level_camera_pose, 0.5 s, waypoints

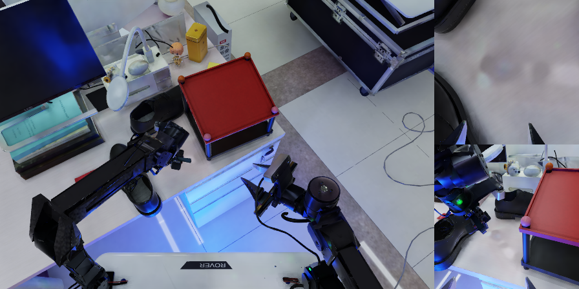R 79 669 259, -77 22 59, 62 10 78, 48. L -176 807 369, -16 90 41, 97 23 -11, 46. Camera 908, -1 89 46, 100 1 0
R520667315423522559562510578048 L456702342484590541597523489046

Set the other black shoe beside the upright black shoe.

R520667315423521560562510578046 L449706366500585552571537441047
